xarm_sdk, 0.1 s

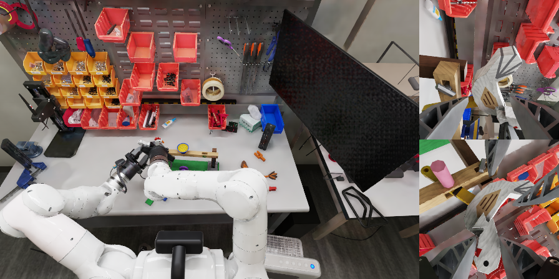R 513 151 266, 88 23 -41, 2 86 52, 26. L 509 206 212, 85 -52 7, 0 14 99, 46. Camera -81 -61 1046, 62 -2 -78, 0 -100 3
right.set_servo_cartesian([513.5, 150.9, 265.6, 128.6, 48.5, 135.4])
right.set_gripper_position(281)
left.set_servo_cartesian([508.9, 205.6, 212.0, 85.7, 7.0, 57.8])
left.set_gripper_position(501)

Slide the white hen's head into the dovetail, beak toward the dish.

right.set_servo_cartesian([517.4, 150.0, 265.3, 128.1, 48.4, 135.0])
right.set_gripper_position(0)
left.set_servo_cartesian([508.9, 205.7, 212.1, 85.7, 7.0, 57.8])
left.set_gripper_position(508)
